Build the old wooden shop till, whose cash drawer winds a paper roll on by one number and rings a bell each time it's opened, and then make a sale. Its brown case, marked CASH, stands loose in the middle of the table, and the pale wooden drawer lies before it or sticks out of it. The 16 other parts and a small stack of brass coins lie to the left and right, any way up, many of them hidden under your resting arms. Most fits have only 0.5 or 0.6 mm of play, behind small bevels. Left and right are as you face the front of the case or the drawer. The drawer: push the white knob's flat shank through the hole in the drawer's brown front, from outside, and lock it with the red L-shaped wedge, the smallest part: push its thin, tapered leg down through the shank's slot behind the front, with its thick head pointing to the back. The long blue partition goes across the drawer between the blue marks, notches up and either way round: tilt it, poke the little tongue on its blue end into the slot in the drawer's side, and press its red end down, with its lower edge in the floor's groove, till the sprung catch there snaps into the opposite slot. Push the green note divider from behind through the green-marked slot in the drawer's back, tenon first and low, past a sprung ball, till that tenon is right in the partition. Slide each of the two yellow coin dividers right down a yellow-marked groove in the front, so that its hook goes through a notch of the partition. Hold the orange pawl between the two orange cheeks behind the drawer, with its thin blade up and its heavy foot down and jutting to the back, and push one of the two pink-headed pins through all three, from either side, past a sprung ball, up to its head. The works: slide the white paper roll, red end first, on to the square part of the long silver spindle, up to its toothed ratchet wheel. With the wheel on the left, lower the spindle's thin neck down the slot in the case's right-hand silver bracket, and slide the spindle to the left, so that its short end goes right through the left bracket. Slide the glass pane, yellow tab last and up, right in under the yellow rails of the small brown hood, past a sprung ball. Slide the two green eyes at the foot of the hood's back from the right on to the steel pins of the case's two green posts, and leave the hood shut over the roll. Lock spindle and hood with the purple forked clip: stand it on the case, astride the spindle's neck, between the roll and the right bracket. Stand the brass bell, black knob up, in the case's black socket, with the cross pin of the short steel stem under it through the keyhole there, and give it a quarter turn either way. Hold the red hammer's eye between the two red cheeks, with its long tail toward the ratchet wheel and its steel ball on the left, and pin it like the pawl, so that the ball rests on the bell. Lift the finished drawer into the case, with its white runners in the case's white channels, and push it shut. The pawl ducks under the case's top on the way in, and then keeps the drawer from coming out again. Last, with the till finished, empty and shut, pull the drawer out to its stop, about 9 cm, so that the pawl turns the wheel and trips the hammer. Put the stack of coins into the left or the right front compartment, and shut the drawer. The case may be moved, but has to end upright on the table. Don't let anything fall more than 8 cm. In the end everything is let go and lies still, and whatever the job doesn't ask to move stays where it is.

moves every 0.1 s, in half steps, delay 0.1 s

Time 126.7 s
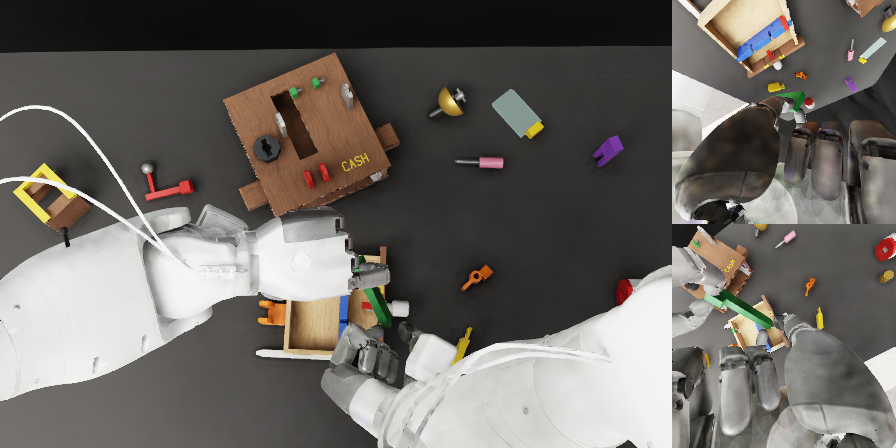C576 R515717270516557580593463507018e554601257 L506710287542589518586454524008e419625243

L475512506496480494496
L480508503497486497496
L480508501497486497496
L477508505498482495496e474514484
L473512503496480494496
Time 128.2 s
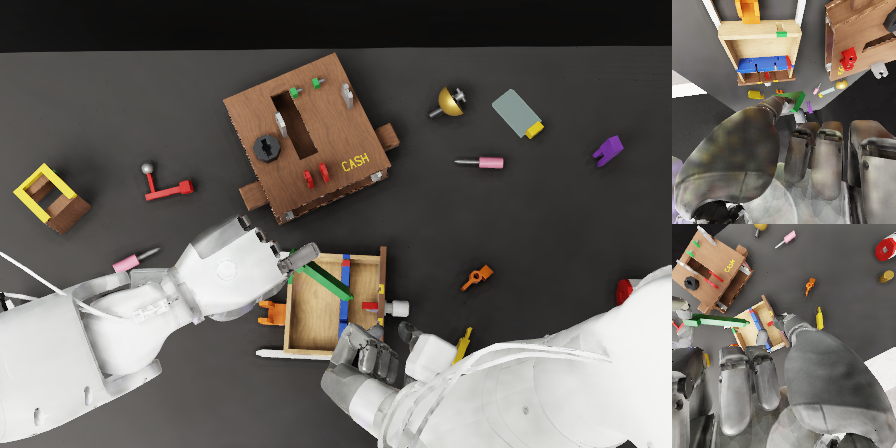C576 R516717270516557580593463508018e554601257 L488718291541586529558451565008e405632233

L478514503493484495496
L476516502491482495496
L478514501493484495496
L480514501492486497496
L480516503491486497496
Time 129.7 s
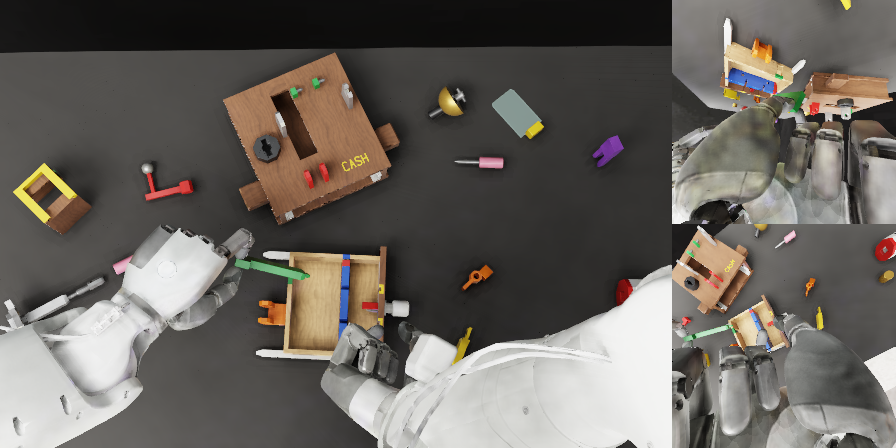C576 R516717270516557580593463508018e554601257 L470730293540588526518465592008e400640228

L478518503491486497496
L480518501491486497496
L480518501491486497496
L478518501491486497496
L478518503491486495496
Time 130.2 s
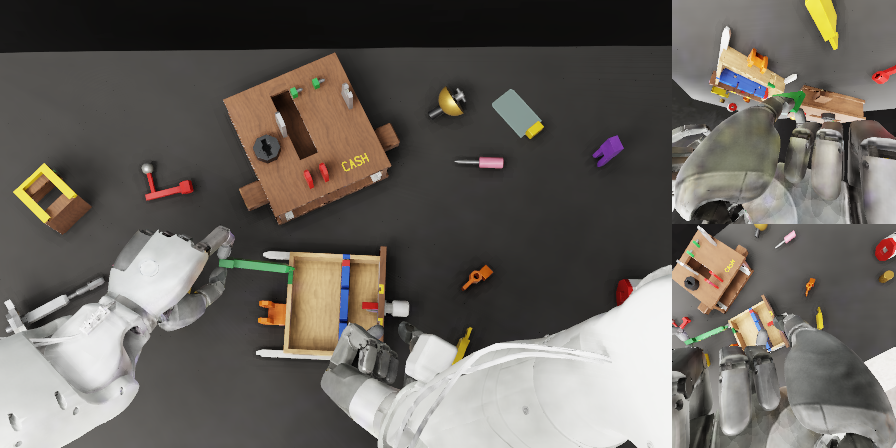C576 R516717270516557580593463508018e554601257 L464735294540588524504472596008e399642226

L478518503489486494496
L480516501489486496496
L483516500491488497496
L487512500494492498496
L492512497492498497496
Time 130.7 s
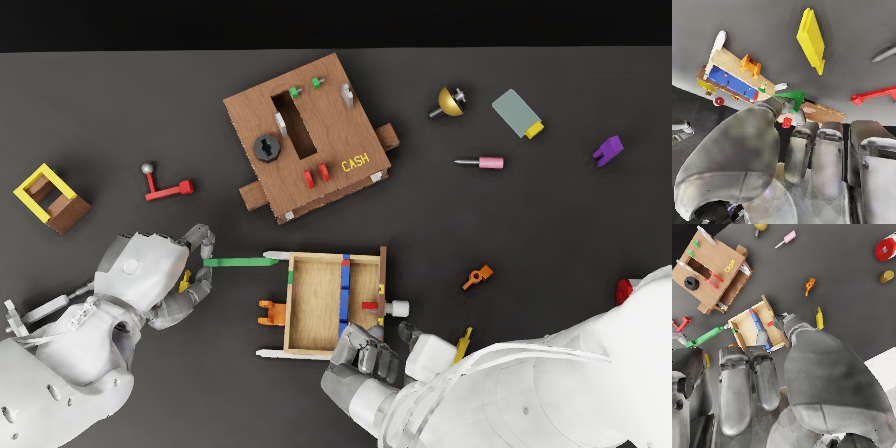C576 R515717270516557580593463508018e554601257 L459740295541589521490481598008e399645225

L494516498491500495496
L496516499491500495496
L497516497491500497496
L497514497492500497496
L499512497493500495496
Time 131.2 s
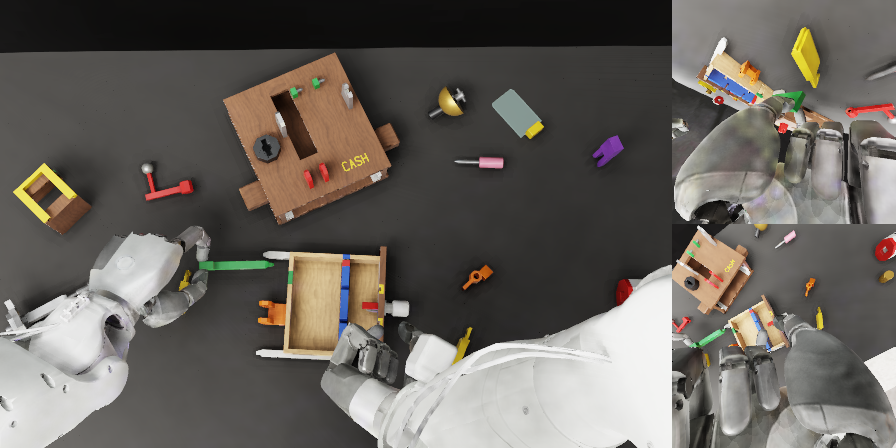C576 R515717270516557580593463508018e554601257 L457743294544589515489488599008e399646225

L499510497495500496496
L499508497496500499496
L503508499494502498496
L505508498494504498496
L504506495496506499496
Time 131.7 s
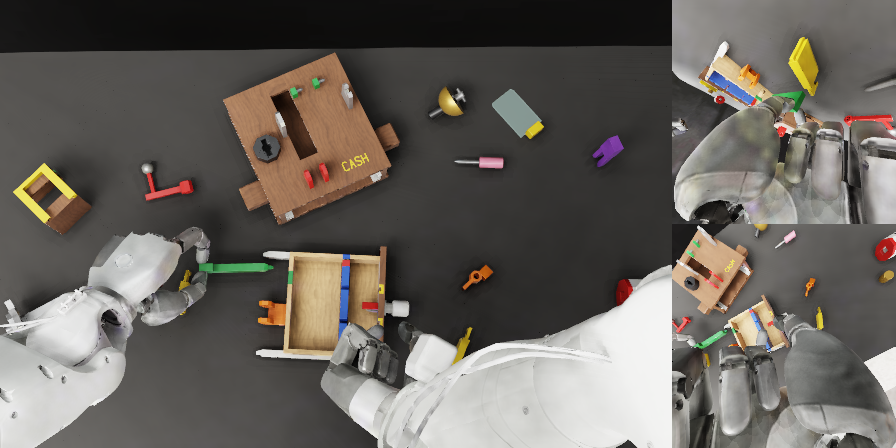C576 R515717270516557580593463508018e554601257 L457746294546588511490493599008e400648225

L503506497497506497496
L505506498495504496496
L506508496494504498496
L503506497496504499496
L503506497496504499496
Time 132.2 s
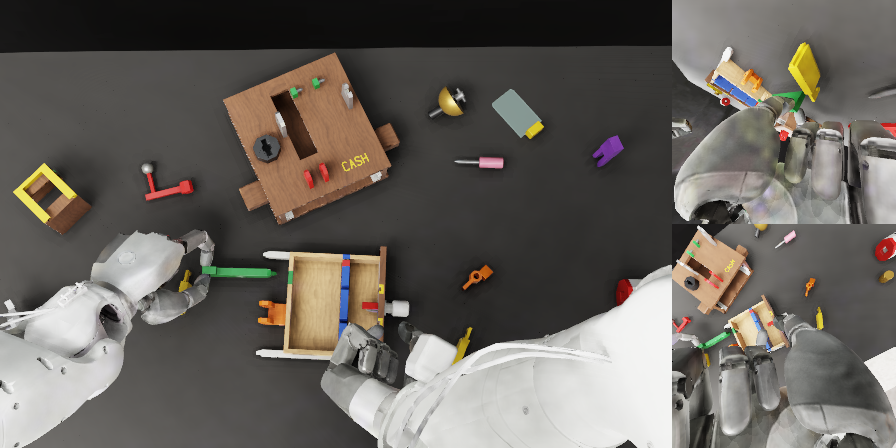C576 R515717270516557580593463508018e554601257 L458747294548588505494497600008e401649226

L505506498497506497496
L505506498497506497496
L504508495494504498496
L503506497
L503502499
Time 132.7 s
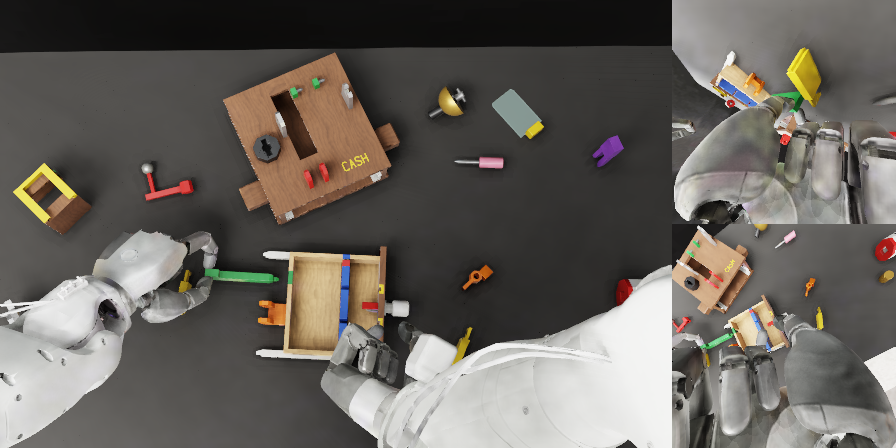C576 R515717270516557580593463508018e554601257 L458749293550587501498500600008e402650226

hold
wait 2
R498502499498502499500e502502501
R495506496494508504500e507508505
R493514491488516509500e514516507
R486520486483524511500e521526512
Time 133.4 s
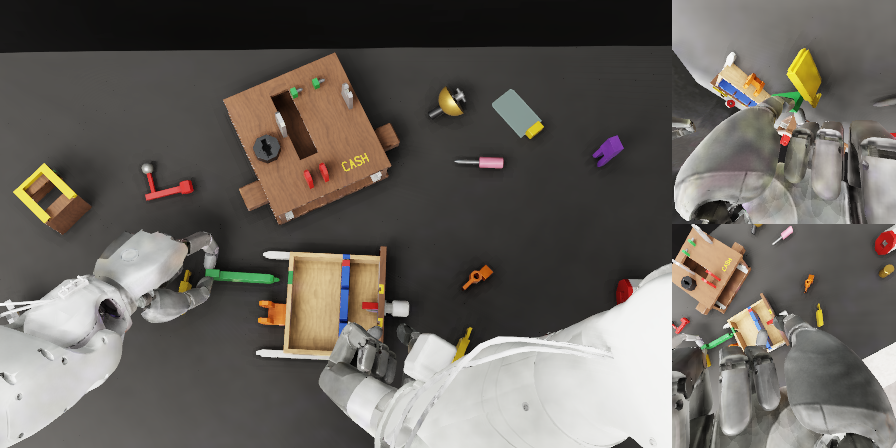C576 R515718270519560578594465505018e555602257 L459749293550587500498501600008e402650227

R481522482477530515500e527532514
R476526479472536520500e533538514
R472528477467544522500e540548514
R469526474464550523500e545554512
R466524475459554526500e548558509
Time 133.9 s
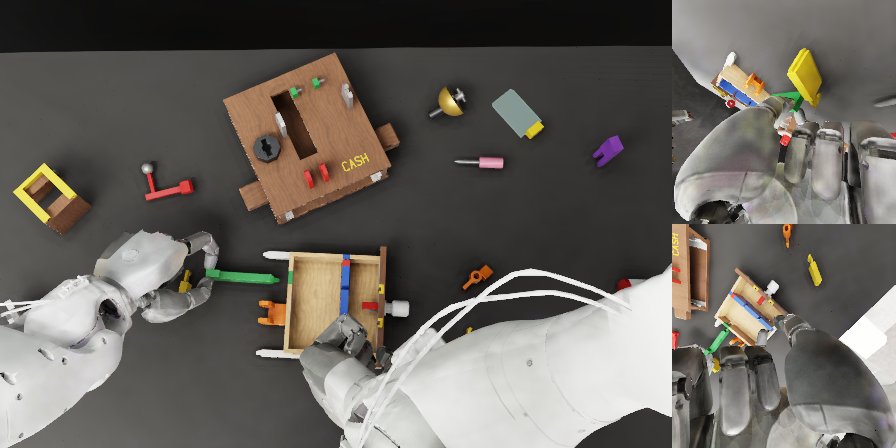C576 R508725264530583547595481474018e565614261 L459749293550587500498501600008e402650227

R465522479456558529500e551560506
R466518483454562528500e553564500
R467512492453566530500e555566494
R470508502451570529500e558566487
R476506513451572529500e558566480
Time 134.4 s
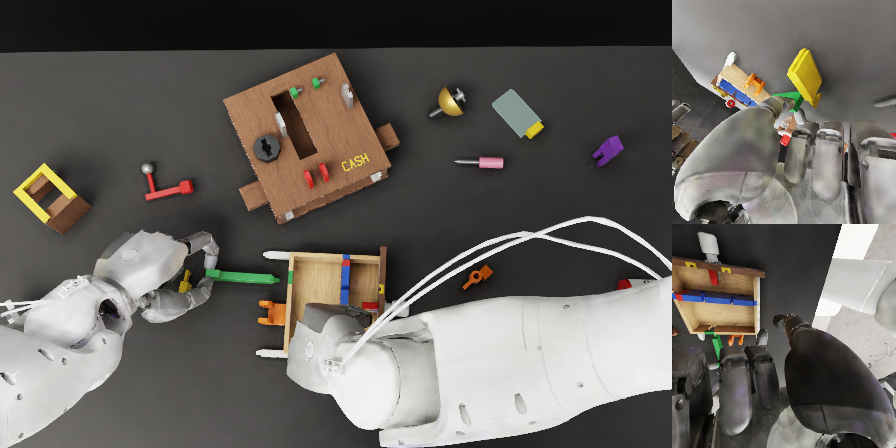C576 R498729262515598490569482430018e579631260 L459749293550587500498501600008e402650227

R487504525453572530500e558560474
R499504538454574528500e558556470
R510504548456574527500e555552465
R523506555460572524500e554546462
R535508562462570523500e550540461
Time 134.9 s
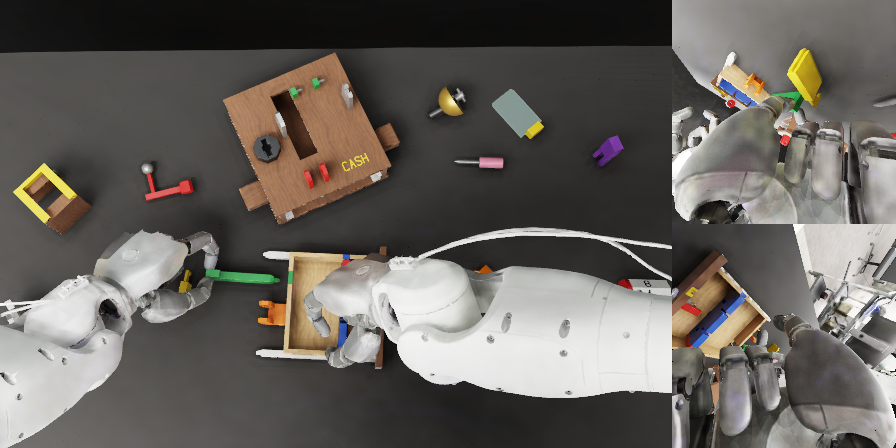C576 R499730271474586456523461411018e593644253 L459749293550587500498501600008e402650227

R549510564467568520500e547534459
R557512561470564517500e542526460
R563514557474558514500e537522462
R565514551478550513500e532516465
R561514543483542511500e527512472
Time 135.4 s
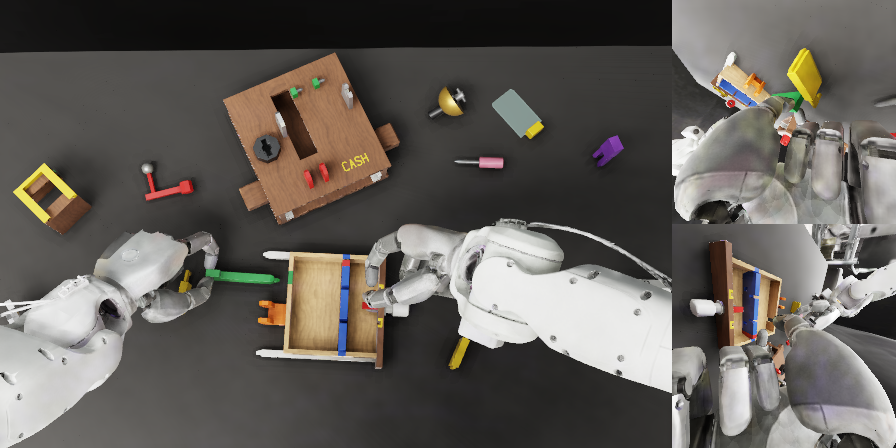C576 R513733287435565462481437425018e604652243 L459749293550587500498501600008e402650227

R551510535487534508500e521508476
R538508524490526505500e515506482
R523506513495514502500e508502490
R509502505e503500497
R503498503
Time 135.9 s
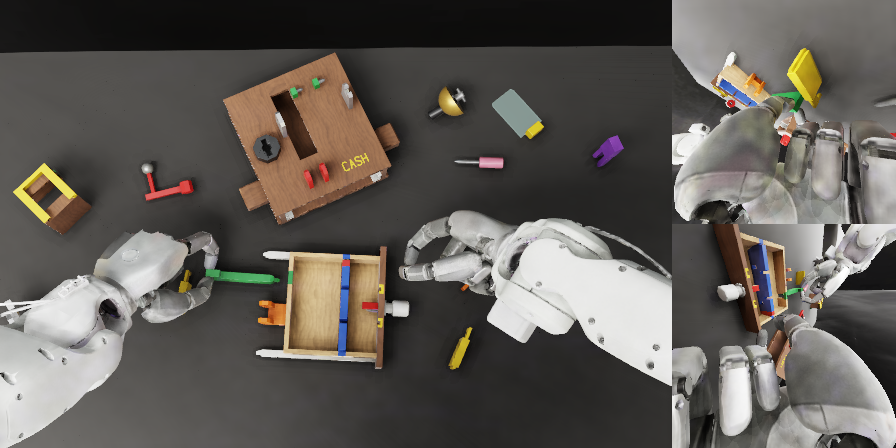C576 R523735294424559473468429437018e608654239 L459749293550587500498501600008e402650227

hold
hold
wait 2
R499522504e491514501
R499566504e475536504
R499574496e473540503
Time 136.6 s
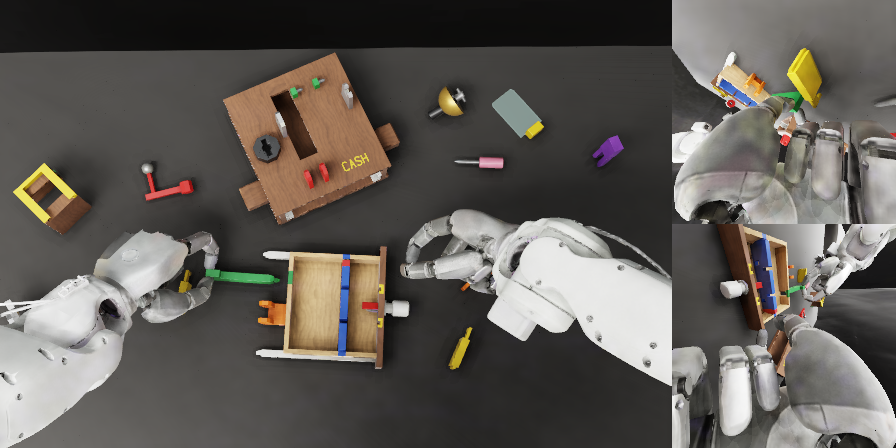C576 R524742295423558473468429437018e607656239 L459749293550587500498501600008e402650227

R498536493e487520500
R498506499
hold
hold
hold
R494504498500500500489 L504500499
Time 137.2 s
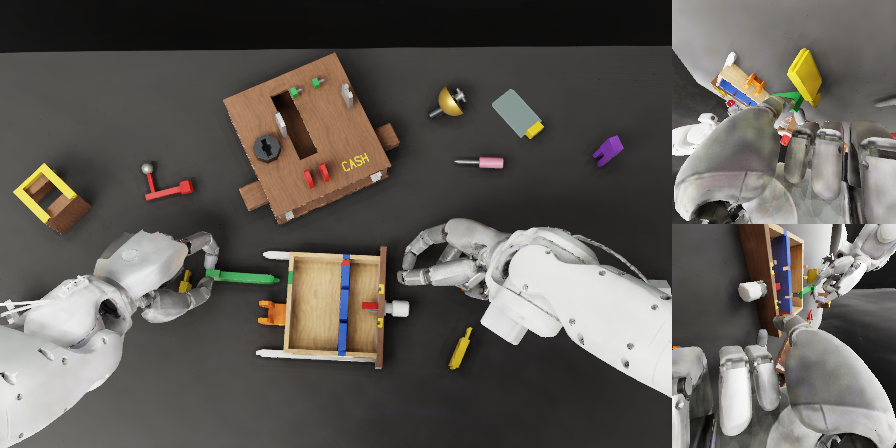C576 R524746294423558473468429438018e604660239 L459749293550587500498501600008e402650227

R491508497500500500489 L507500498501498498496
R491508497 L506500500499496497496
R492506497 L504500499
R492506497 L504500499500498500496
R496504499
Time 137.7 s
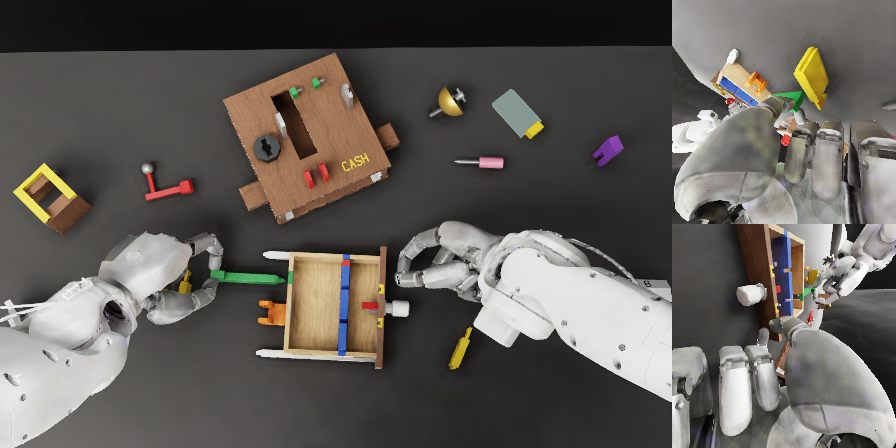C576 R521748293423558473468429438007e603661239 L460749293551586500496502600008e402650227

R496504499
R496504499
R494504498
R494506498
R494506498
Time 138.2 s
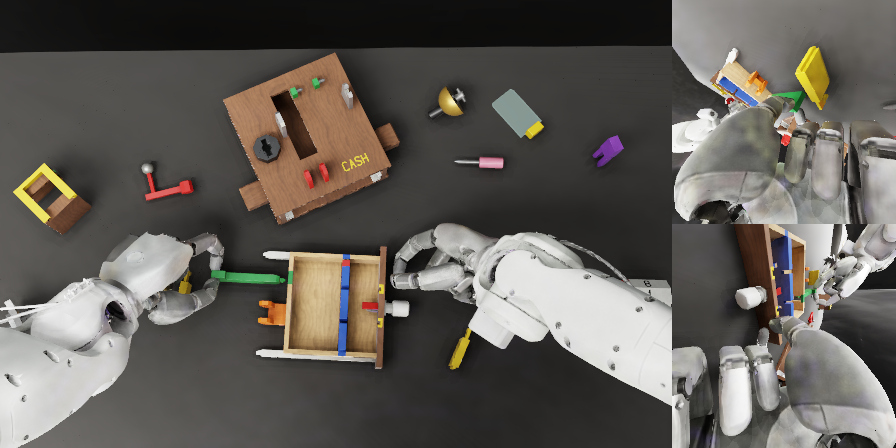C576 R520749293423558473468429438007e602662240 L460749293551586501496501600008e402650227

R496504499
R496504499
R496504499500500500493
R496504499500500500493
R494504498
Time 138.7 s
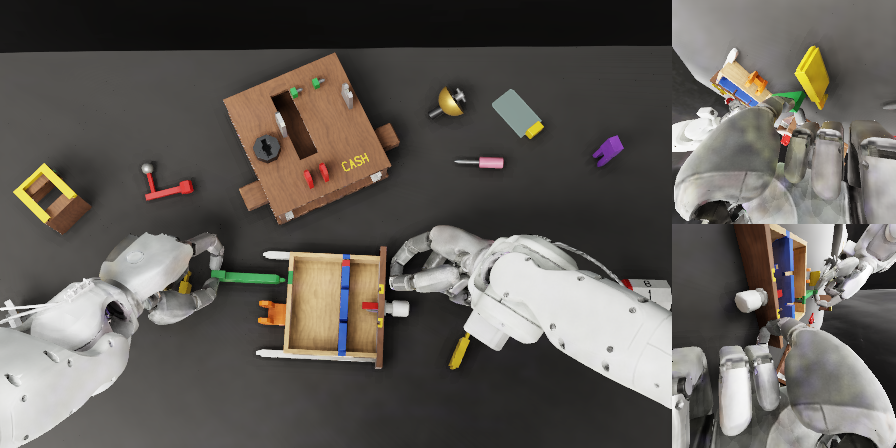C576 R519750292423558473468428438000e601663240 L460749293551586501496501600008e402650227

R494504498
R494506498
R498504499e495494507
Re497492508
hold
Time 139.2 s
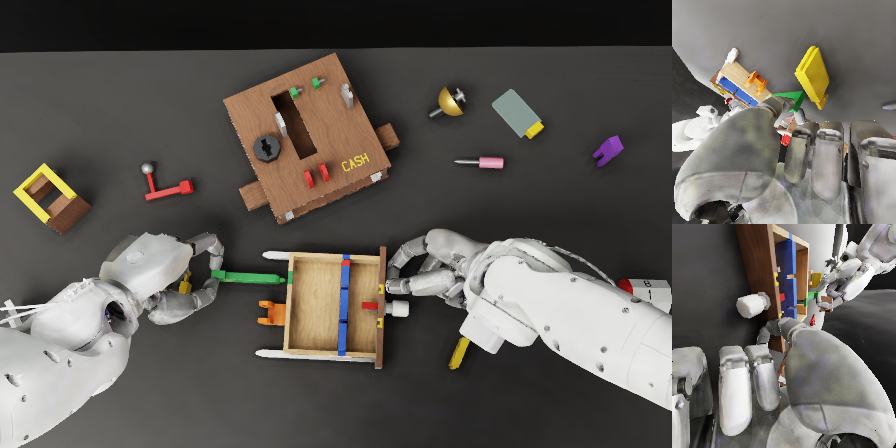C576 R518751292423558472468429438000e600663241 L460749293551586501496501600008e402650227

hold
hold
L504500501
L506500500498498499496
L506500500
L507500498
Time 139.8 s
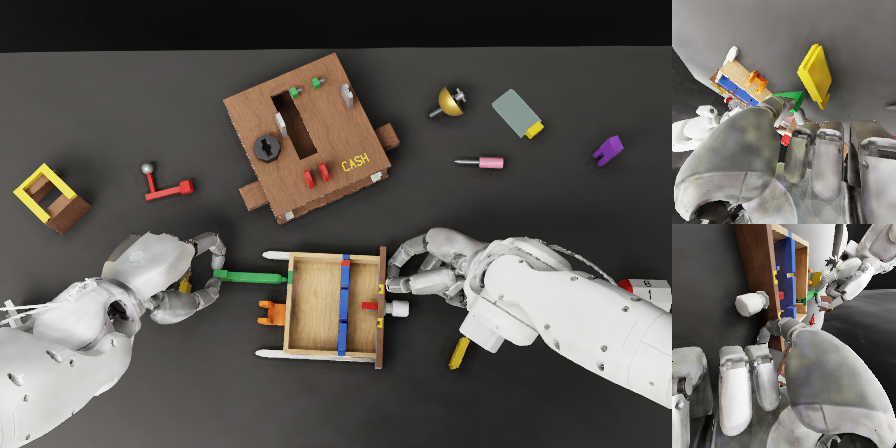C576 R518751292423558473468429438000e600663241 L461749293551586501495502600008e402650227

L507500498
L506500500
L506500500
L506500500
L508500501
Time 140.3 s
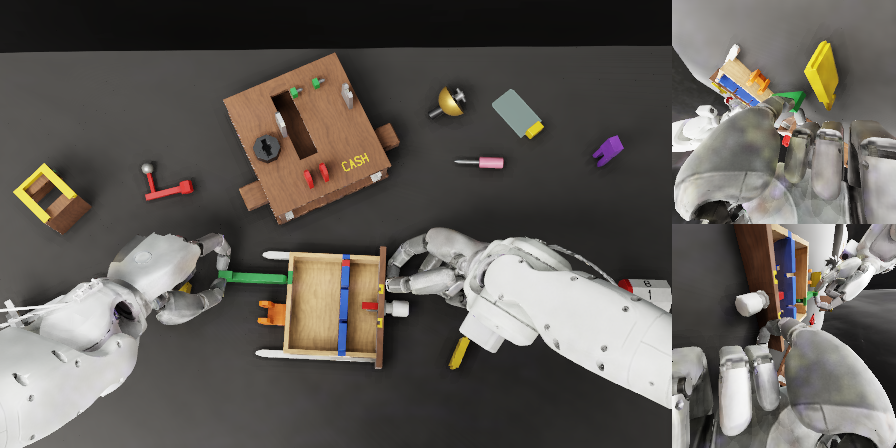C576 R518751292423558473468429438000e600663241 L463749293551586501495502600008e403651227

L509500499
L507500498
L506500500
L508500501
L509500499
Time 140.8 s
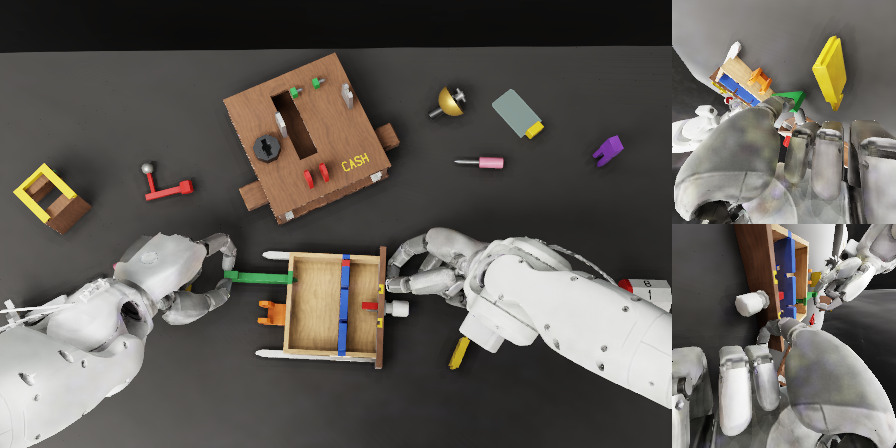C576 R518751292423558473468429438000e600663241 L465749293551586501495502600008e403651228

L507500498
L509500499
L509500499
L509500499
L509500499
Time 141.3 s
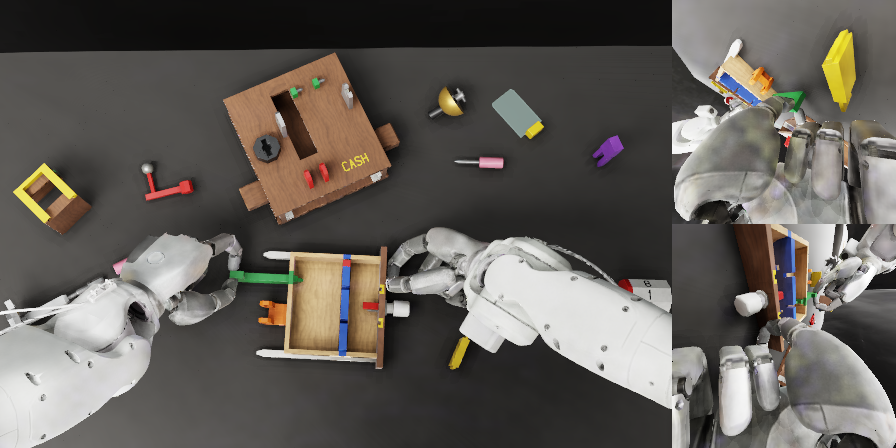C576 R518751292423558473468429438000e600663241 L467749292551586501495502600008e404651229

L509500499
L509500499
L509500499
L509500499
L507500498
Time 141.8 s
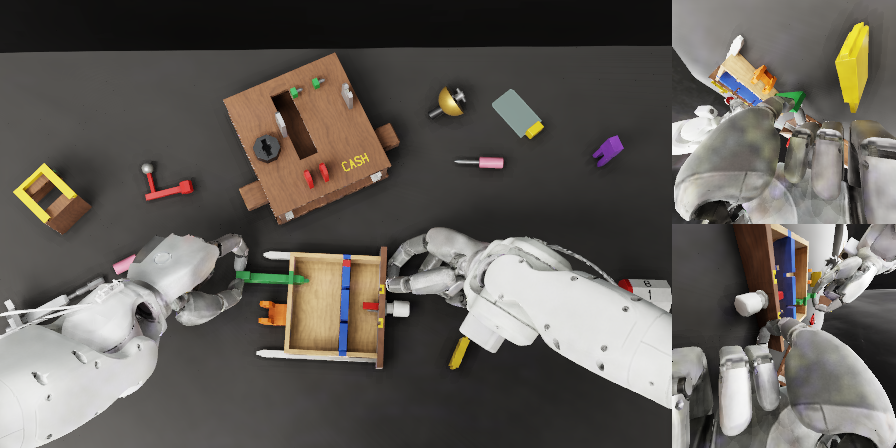C576 R518751292423558473468429438000e600663241 L469749292551586501495502600008e405651229

L507500498
L508500501
L508500501
L509500499
L509500499
